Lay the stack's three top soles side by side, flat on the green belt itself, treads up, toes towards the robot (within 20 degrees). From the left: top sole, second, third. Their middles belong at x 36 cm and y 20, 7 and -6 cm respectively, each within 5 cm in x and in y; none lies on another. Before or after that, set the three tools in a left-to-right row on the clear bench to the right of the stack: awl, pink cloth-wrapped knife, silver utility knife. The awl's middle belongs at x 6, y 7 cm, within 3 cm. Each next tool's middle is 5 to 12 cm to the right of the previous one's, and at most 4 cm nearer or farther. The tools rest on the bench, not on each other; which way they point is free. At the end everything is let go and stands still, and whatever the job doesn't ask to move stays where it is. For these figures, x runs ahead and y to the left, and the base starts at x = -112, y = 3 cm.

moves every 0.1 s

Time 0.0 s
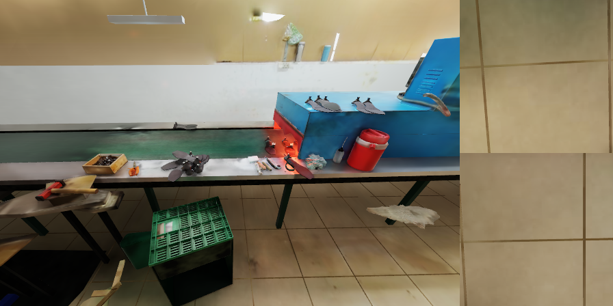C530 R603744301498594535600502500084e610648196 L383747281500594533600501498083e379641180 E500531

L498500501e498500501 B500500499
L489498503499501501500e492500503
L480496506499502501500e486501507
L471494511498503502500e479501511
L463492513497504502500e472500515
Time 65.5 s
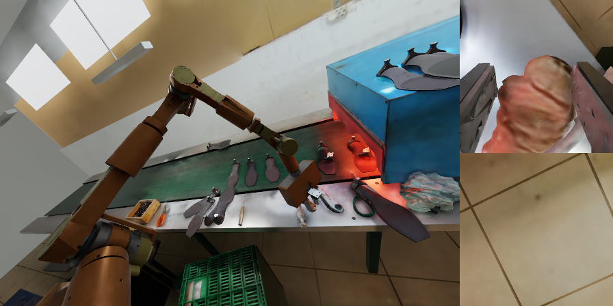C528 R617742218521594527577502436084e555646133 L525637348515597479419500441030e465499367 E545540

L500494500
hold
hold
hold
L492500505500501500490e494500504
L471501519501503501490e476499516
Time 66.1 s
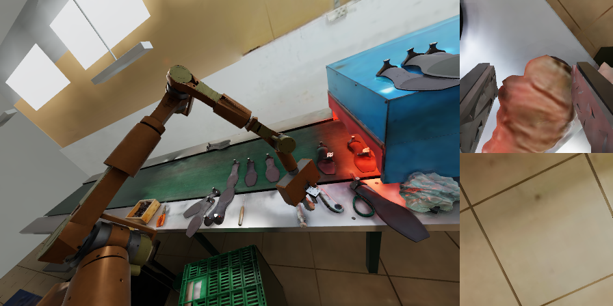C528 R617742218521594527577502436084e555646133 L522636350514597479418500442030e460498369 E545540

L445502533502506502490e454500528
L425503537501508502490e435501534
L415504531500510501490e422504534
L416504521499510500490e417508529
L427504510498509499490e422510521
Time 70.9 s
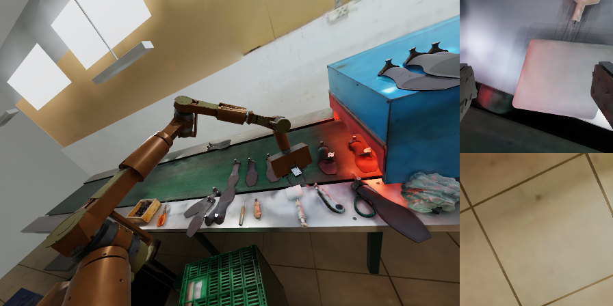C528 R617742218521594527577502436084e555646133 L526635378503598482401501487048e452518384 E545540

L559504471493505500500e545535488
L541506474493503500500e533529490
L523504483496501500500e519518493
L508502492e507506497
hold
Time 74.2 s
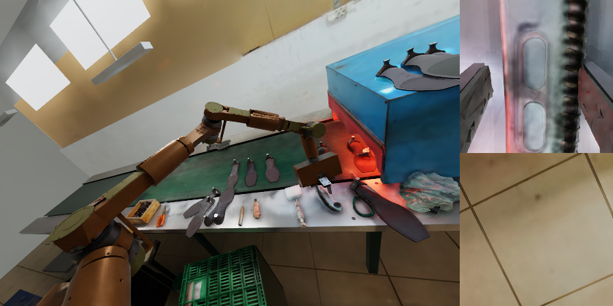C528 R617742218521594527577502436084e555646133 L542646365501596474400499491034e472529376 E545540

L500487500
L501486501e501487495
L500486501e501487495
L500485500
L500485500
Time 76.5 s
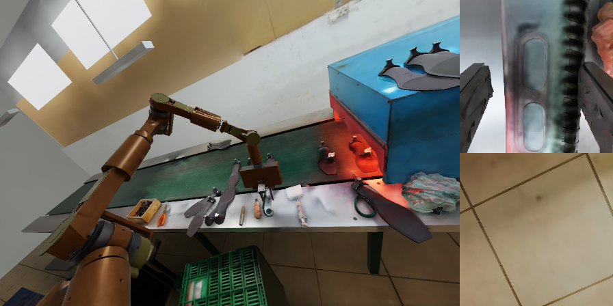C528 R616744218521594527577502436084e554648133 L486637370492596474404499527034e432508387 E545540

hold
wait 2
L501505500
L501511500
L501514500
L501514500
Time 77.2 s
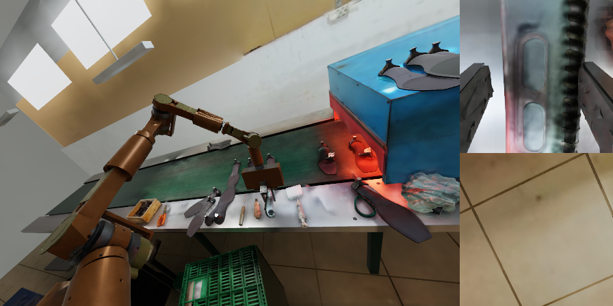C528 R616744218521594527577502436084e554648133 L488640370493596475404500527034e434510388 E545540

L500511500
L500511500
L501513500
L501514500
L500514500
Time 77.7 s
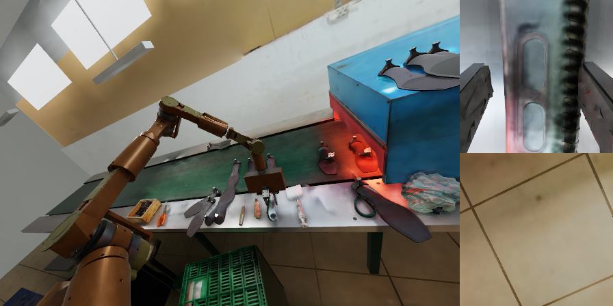C528 R617742218521594527577502436084e555646133 L488645370493596475403500526034e437512388 E545540

L500511500
L500508500
L500507500
L500504499501500500514
L500501499501500499512
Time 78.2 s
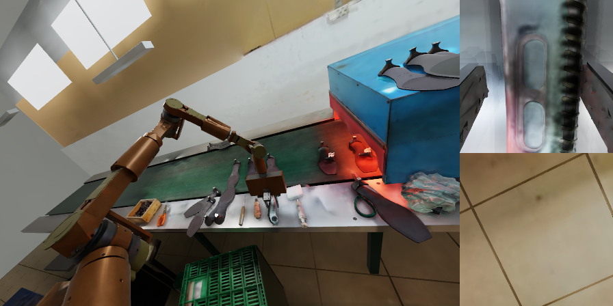C528 R617742218521594527577502436084e555646133 L488649370493597475403500526043e439515388 E545540

L501499501500500499507
hold
hold
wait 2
L501494501
L501488503
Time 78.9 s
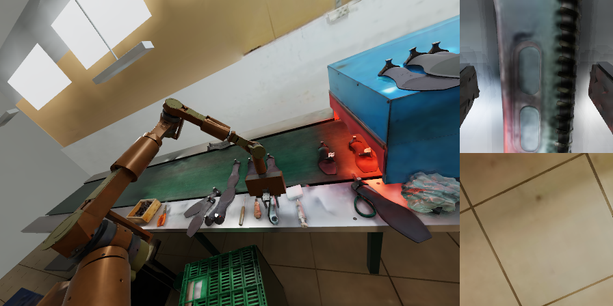C528 R617742218521594527577502436084e555646133 L487648370493597475404499527046e438514388 E545540

L501486504
L502486504
L502486504
L502486503
L502486503
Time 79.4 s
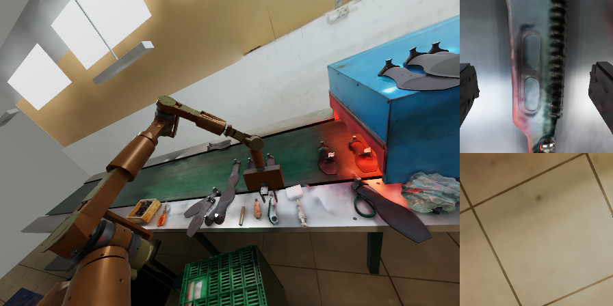C528 R617742218521594527577502436084e555646133 L488641372493597475404499527046e435511388 E545540

L501489503
L501495502
hold
hold
hold
L496487502e492493499
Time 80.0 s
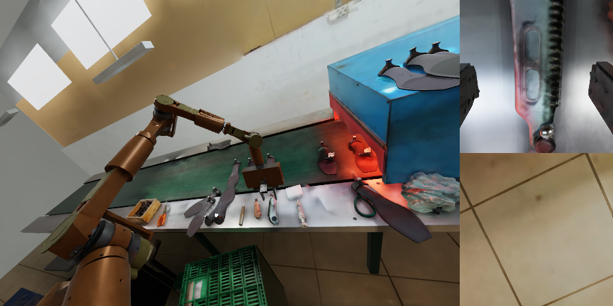C528 R617742218521594527577502436084e555646133 L488638373493597475404500527046e431508387 E545540

L485455505499499501500e469477496
L471423505498497502500e444464491
L463411501497497501500e429463487
L463421496497498499500e432473486
L473448496e452485489
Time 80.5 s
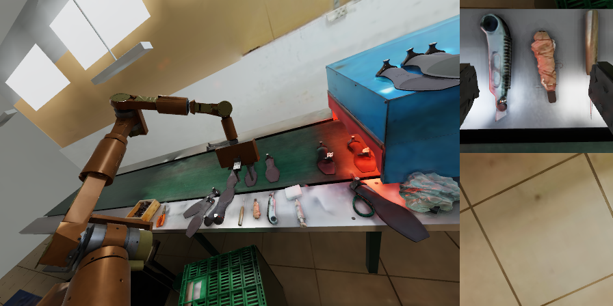C528 R617742218521594527577502436084e555646133 L473603373491595471403498523046e406495383 E545540

L490479498e480495495
L499496500
hold
hold
hold
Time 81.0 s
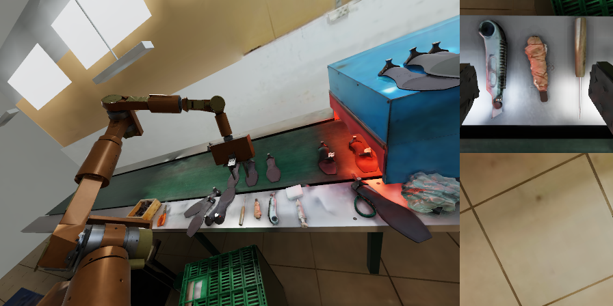C528 R617742218521594527577502436084e555646133 L471598373493595471403500523046e401493381 E545540

hold
hold
hold
hold
hold
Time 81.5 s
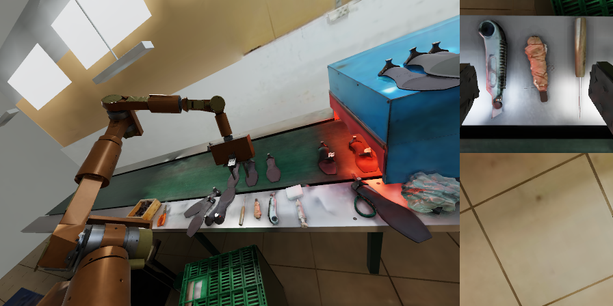C528 R617742218521594527577502436084e555646133 L471598373493595471403500523046e401493381 E545540

hold
hold
hold
hold
hold
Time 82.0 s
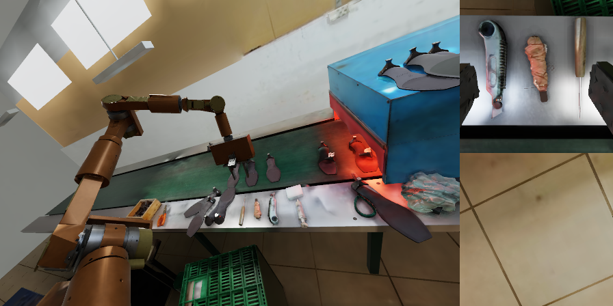C528 R617742218521594527577502436084e555646133 L471598373493595471403500523046e401493381 E545540

done
